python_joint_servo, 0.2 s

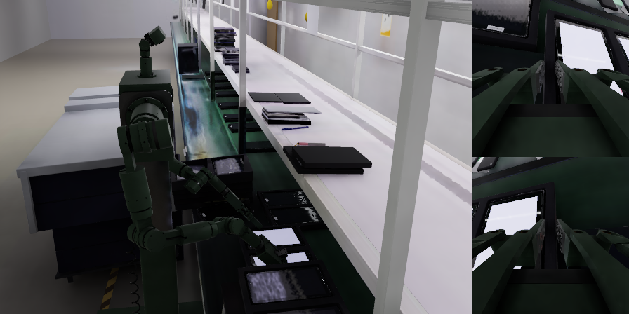R joints 98 -85 57 77 -9 -41 -135, 510 -310 66, 66 15 -73, -1 -98 -21, 20. L joints -72 -108 136 -81 57 48 -66, 450 97 66, 67 -15 -73, 0 -98 21, 20. Camera 78 -1768 1087, 13 93 -34, 99 -14 0
right.servo_j([1.718, -1.478, 0.993, 1.339, -0.165, -0.718, -2.350])
right.gripper.move(0.020)
left.servo_j([-1.256, -1.890, 2.368, -1.406, 1.001, 0.836, -1.157])
left.gripper.move(0.020)

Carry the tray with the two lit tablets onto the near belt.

right.servo_j([1.861, -1.491, 0.980, 1.195, -0.085, -0.695, -2.377])
right.gripper.move(0.000)
left.servo_j([-1.397, -1.922, 2.309, -1.283, 0.934, 0.807, -1.150])
left.gripper.move(0.000)
